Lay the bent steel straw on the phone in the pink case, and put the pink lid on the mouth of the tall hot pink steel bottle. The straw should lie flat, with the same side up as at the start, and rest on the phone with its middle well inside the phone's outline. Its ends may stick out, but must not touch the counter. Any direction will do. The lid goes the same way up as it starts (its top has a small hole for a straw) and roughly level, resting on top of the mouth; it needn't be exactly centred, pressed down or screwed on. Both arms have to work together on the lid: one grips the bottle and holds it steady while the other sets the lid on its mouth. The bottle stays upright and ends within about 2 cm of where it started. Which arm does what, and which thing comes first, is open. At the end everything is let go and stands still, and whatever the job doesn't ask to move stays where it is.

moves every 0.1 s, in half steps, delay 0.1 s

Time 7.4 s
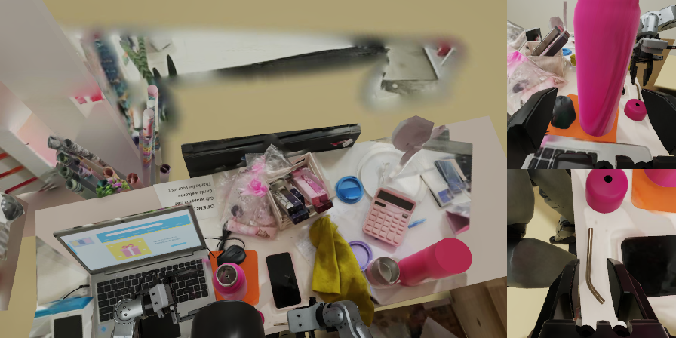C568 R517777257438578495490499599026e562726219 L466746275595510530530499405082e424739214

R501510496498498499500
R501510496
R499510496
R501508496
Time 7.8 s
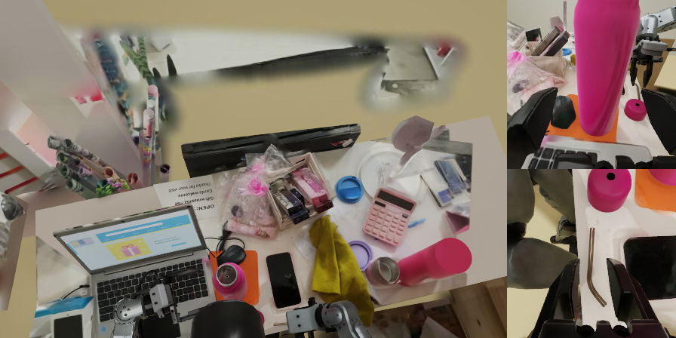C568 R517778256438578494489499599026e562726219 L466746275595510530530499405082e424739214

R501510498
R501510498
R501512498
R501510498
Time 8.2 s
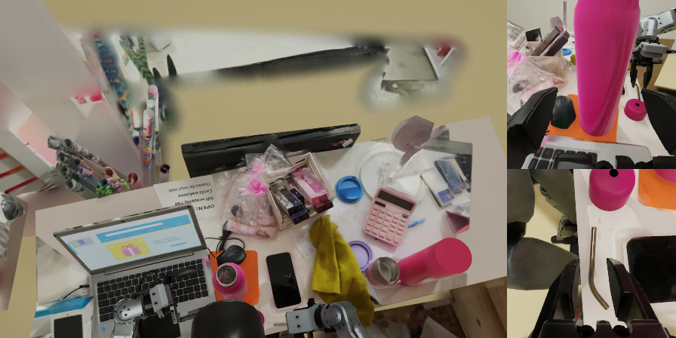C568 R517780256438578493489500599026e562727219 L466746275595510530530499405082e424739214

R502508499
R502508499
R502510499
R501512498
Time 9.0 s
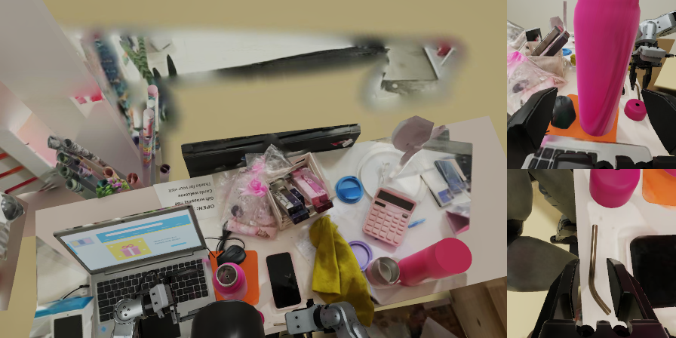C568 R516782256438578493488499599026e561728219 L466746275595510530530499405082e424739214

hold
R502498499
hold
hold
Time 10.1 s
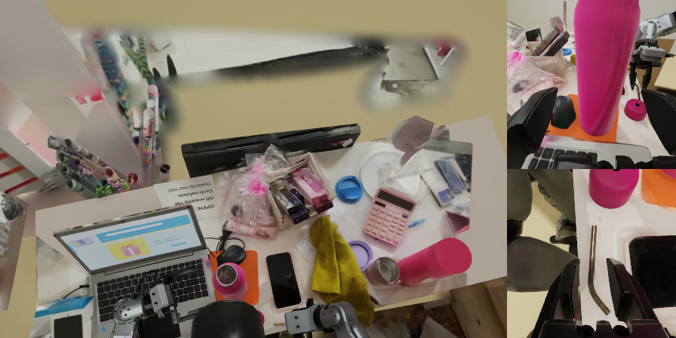C568 R516781256438578494488499599019e561727219 L466746275595510530530499405082e424739214

R500498500500500500488
hold
hold
hold
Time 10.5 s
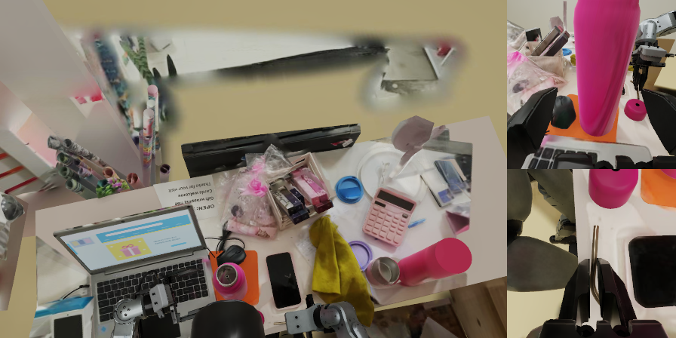C568 R516781256438578494489499599005e562727220 L466746275595510530530499405082e424739214

R498478509500494500496
R498458517500488500496
R493446537501474502496
R490450550499466502496
R491466546499468502496
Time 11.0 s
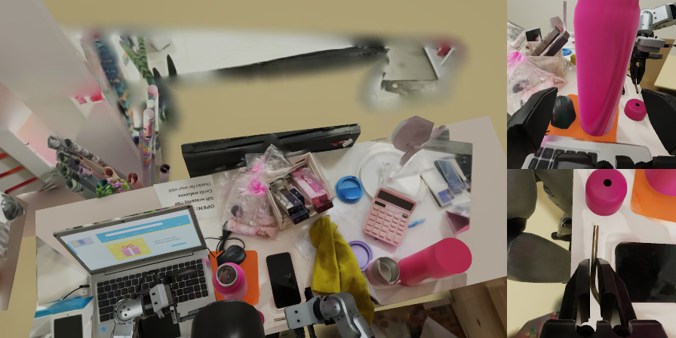C568 R516775261440579488477497597005e563727225 L466746275595510530530499405082e424739214

R495486528492474502496e511488574
R495494522494478502496e511480565
R496494526494480502496
R493496514495488503496
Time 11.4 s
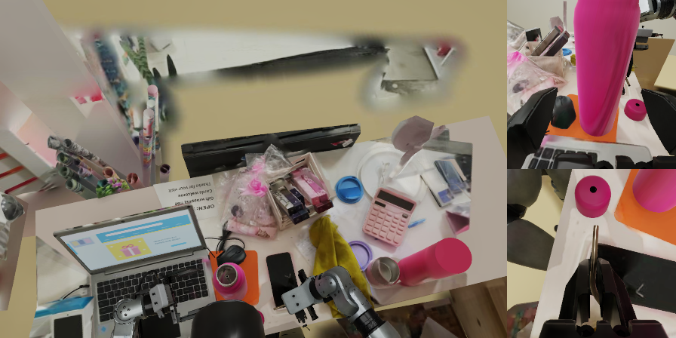C568 R515771268443579477460498592005e565726239 L466746275595510530530499405082e424739214

R496502518496488501496
R497506521498484501496e495490545
R495506530500482500496e492488556
R498508523496482501496
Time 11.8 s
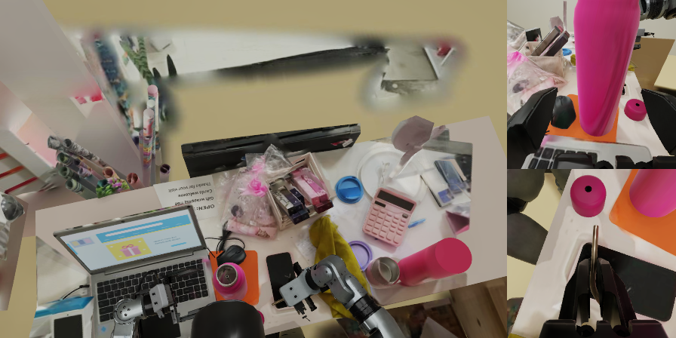C568 R515771271446579471451499587005e563726246 L466746275595510530530499405082e424739214

R494508518497486503496
R497508519499488502496
R499506521500490500496e491488536
R500508523500490500496e491484537
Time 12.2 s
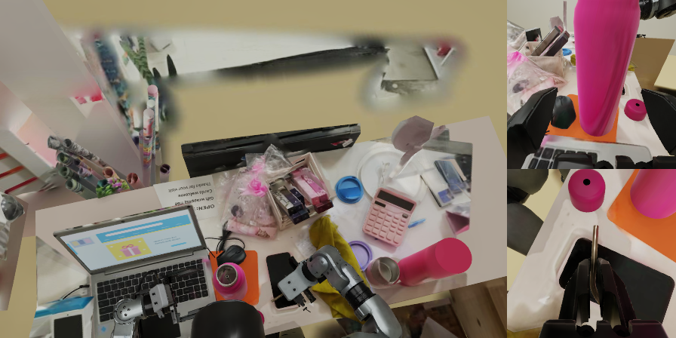C568 R514773274449578465444500583005e561726252 L466746275595510530530499405082e424739214

R501506518498492501496
R495508514499492502496
R496504518501492502496
R497502519502494501496e491488527
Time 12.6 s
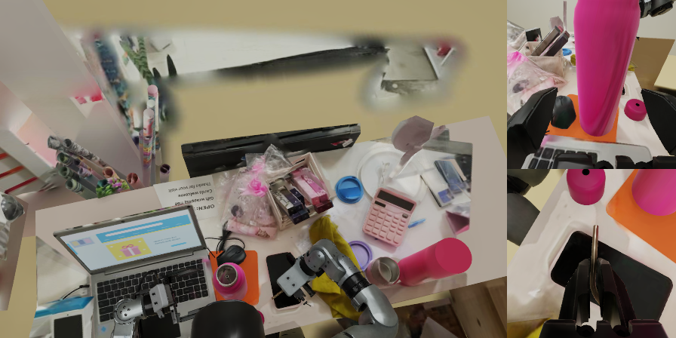C568 R514775276451578461439501579005e560725257 L466746275595510530530499405082e424739214

R501502520502494501496e493482527
R500502515
R495502512499496502496
R495498514
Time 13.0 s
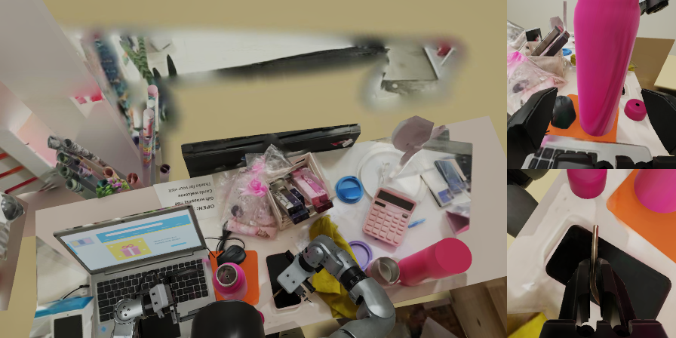C568 R514776278453578459435501576005e558723261 L466746275595510530530499405082e424739214

R496496516
R498500515e496486518
R496500516505500503496e495484520
R497502513502500501496
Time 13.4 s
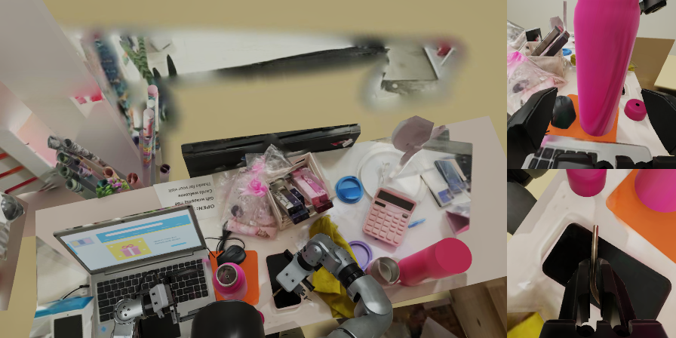C568 R514777278454578458434501575005e557723262 L466746275595510530530499405082e424739214

R496504509
R496502516502500501496
R496502518
R496502518505498503496
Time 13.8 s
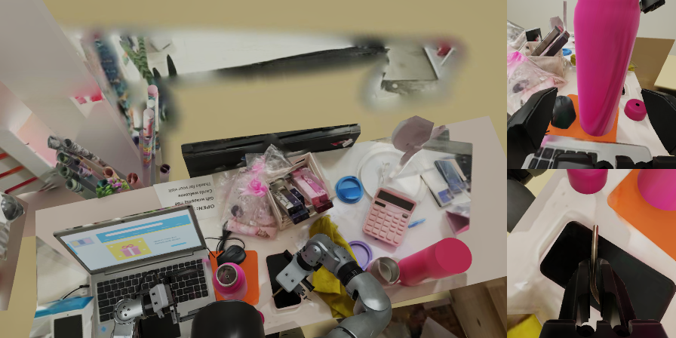C568 R514779278454578457433502574005e556723263 L466746275595510530530499405082e424739214

R498500517
R500498516e495488514
R500496515e497486513
R501498510
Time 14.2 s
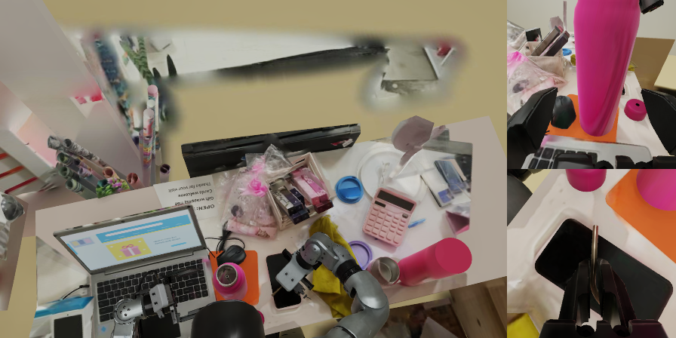C568 R513779279454578457432500573005e556723264 L466746275595510530530499405082e424739214

R499496511
R499496511
R499496511
R498496507
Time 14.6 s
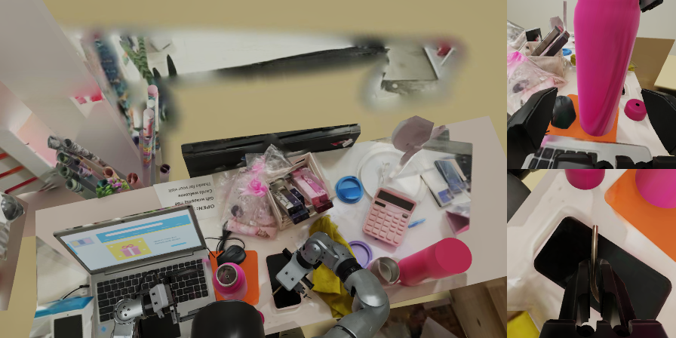C568 R514779280454578458432500573005e556722265 L466746275595510530530499405082e424739214

R499498504
hold
hold
hold
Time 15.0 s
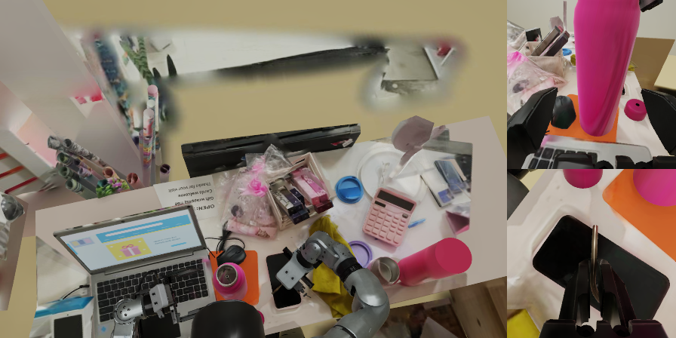C568 R514779280454578458433500574005e556722265 L466746275595510530530499405082e424739214

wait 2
R498488499498502501540 L506500500
R495476495498504501540 L513502501
R494476493498502501540 L515502500
R488482487499506504538 L515504500
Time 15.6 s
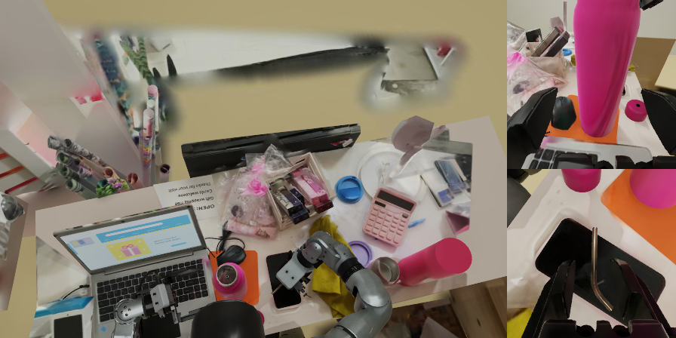C568 R513777280453578459434500575041e557720265 L466746275595510530530500405082e424739214

R482486480498512507525 L515502502
R479486475496516507511 L517502502
R474486474496516507500 L519502501
R480490480497510505500 L515502500
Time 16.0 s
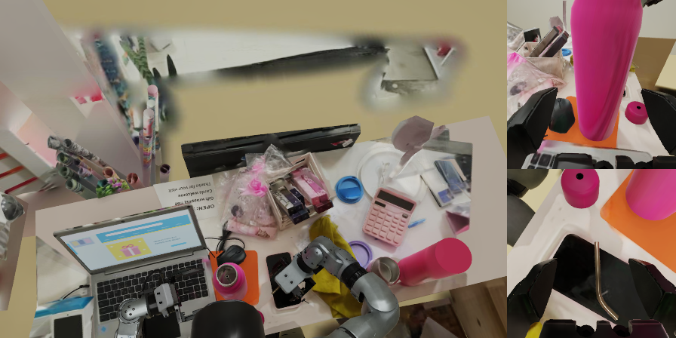C568 R511775277448576461439499579071e560719262 L469746275595510530530499405082e425739214

R482492480497512505500 L517502502
R480492478498514507500 L519502501
R478492473496516507500 L521502503
R476492471496516507500 L521504503
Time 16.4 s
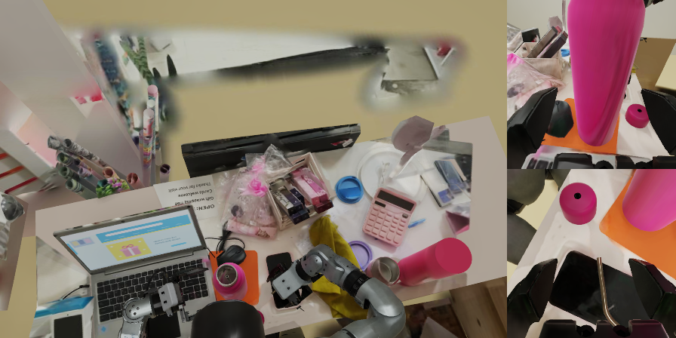C568 R508773273443574464445499584072e562717260 L471747275595510530530499405082e425740214

R481494476498512507500 L519504503
R482494478498512507500 L521504503
R482496478498512507500 L524502504
R481498476495512505500 L524502504
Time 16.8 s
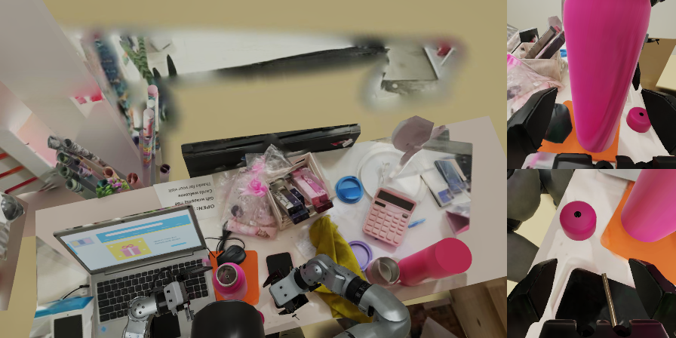C568 R505772269438571468453499588072e564717257 L474747276595511530530499405082e426741215

R484498477497512505500 L524502504
R486498479497510505500 L522504505
R488498478497508503500 L521502503
R487498483497506503500 L517502502
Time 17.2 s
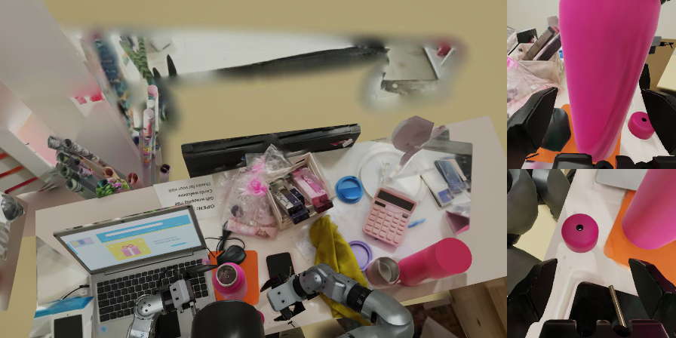C568 R503772266433569471459499591072e565716255 L477747277595511530530499405082e427742217

R490500484497506503500 L515502502
R492502484497506503500 L515502502
R493502481497506503500 L515502500
R493500481497506503500 L513502501
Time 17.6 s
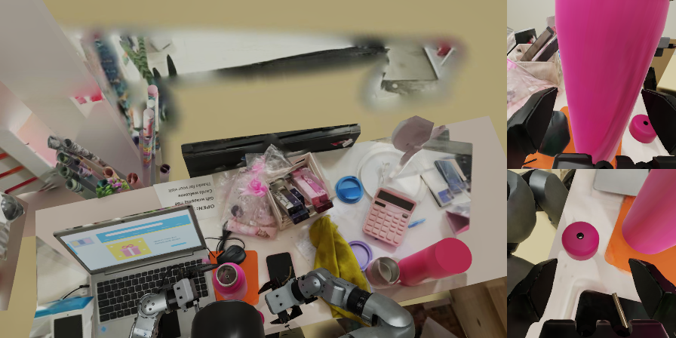C568 R501772265431567474463498593072e565717254 L479748278595511530530499405082e427743217

R493500481497504503500 L513500501
R494500483497504503500 L513500501
R494502483 L513500501
R494502483496504501500 L511500501
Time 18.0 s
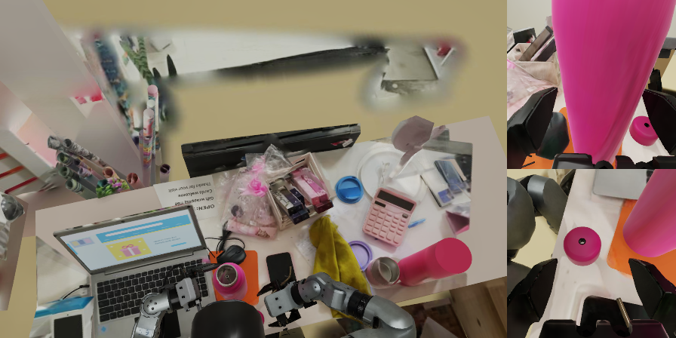C568 R500772263429566476466498594072e566717253 L480748278595511530530499405082e428743218

R494502483 L510500499
R494502483496504501500 L510500499
R495502483 L513500501
R493500481497504503500 L513498501
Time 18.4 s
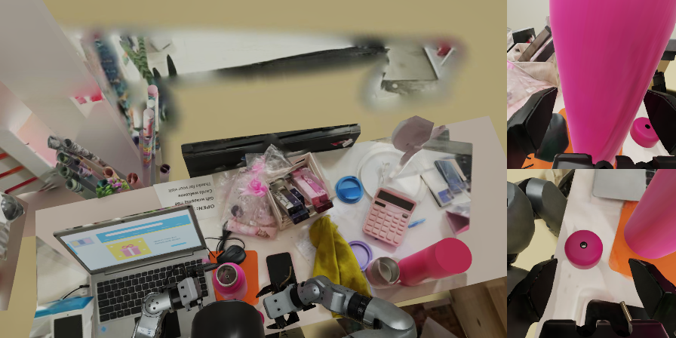C568 R499772262428566477469499595072e566717252 L481748278595511530530499405082e428744218

R493500481 L513500501
R495502481497504503500 L510500499
R495502483 L510500499
R496502485 L508500500
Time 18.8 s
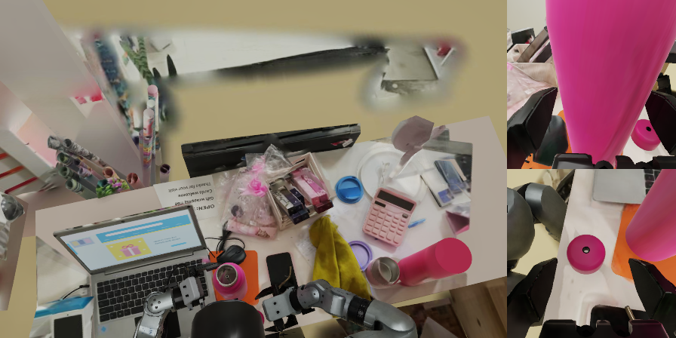C568 R498772261427564479472499596072e566717251 L482748279595511530530499405082e428744219

R497500488 L508498500
R499502488 L508498500
R499502488 L506498498
R499502488 L506498498
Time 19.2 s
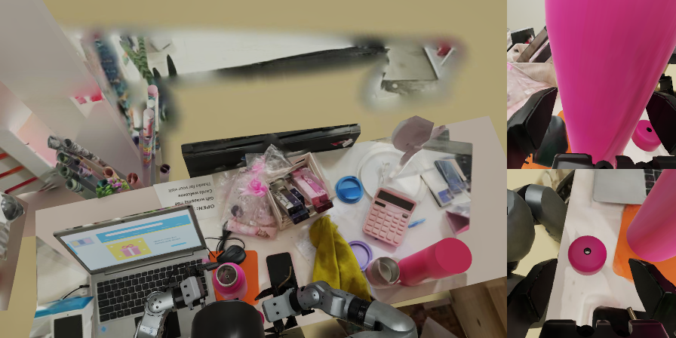C568 R498772260426564479472499596072e566717251 L482748279595511530530499405082e429744219

R500500492 L506498498
R498500494 L506500498
hold
hold
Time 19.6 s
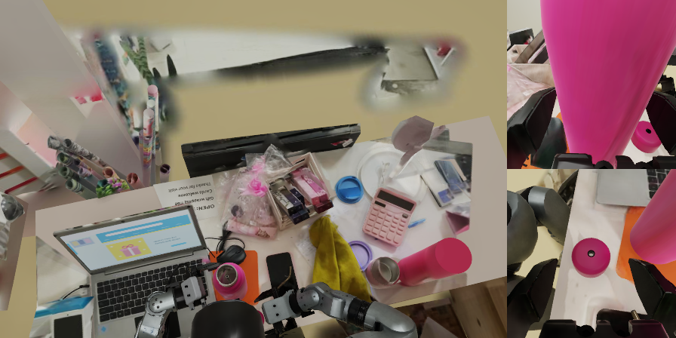C568 R498772259426564478472500596072e566717251 L483748279595511529530499404082e429744219

hold
hold
hold
R496506499 L500500500500500500460
R493512496 L500500500500500500460
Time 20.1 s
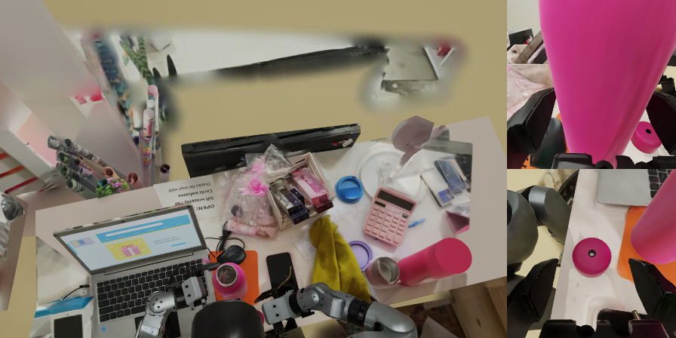C568 R497772259426564478471500596072e566717251 L483748279595511529530499404078e429744219

R491518496 L500500500500500500460
R496520499 L500500500500500500460
R496518499 L500500500500500500460
R496516499
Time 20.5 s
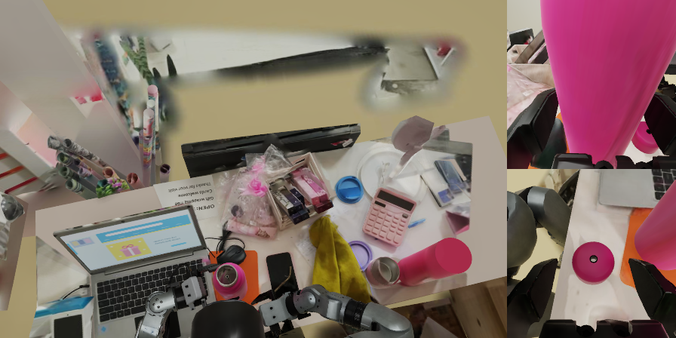C568 R495774258426563478471500596072e565720251 L483748279595511530530499405075e429744219

R496514499
R498512501
R498512501
R498510501
